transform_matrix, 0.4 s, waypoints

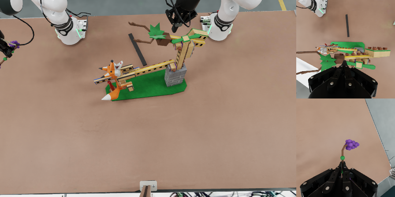R 352 -662 321, 5 -22 -97, -40 -90 19, 7. L 360 135 475, 7 -24 -97, -24 94 -25, 1. Camera 867 30 1046, -34 -1 -94, 2 100 -2
right matrix: 0.915 -0.401 0.050 0.352 -0.381 -0.897 -0.224 -0.662 0.134 0.185 -0.973 0.321; gripper: 0.007
left matrix: -0.967 -0.244 0.068 0.360 -0.253 0.938 -0.238 0.135 -0.006 -0.248 -0.969 0.475; gripper: 0.001

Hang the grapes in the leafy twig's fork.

right matrix: 0.921 -0.364 0.140 0.361 -0.368 -0.930 0.004 -0.502 0.129 -0.056 -0.990 0.410; gripper: 0.000
left matrix: -0.967 -0.244 0.070 0.360 -0.254 0.938 -0.238 0.135 -0.007 -0.248 -0.969 0.475; gripper: 0.000
